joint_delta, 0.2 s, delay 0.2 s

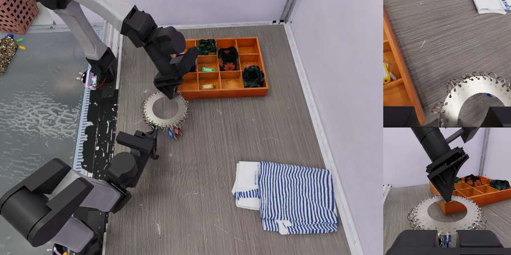R joints 51 95 13 78 -16 -1, 200 10 78, 40 91 -7, 92 -40 -1, 1. L joints -26 77 53 -34 8 -6, 257 146 96, 41 -36 -84, -43 -89 18, 26. Camera 291 -361 832, 3 45 -89, 100 -7 0

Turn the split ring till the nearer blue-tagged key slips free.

R496472509567501497499 L491522485470476504474
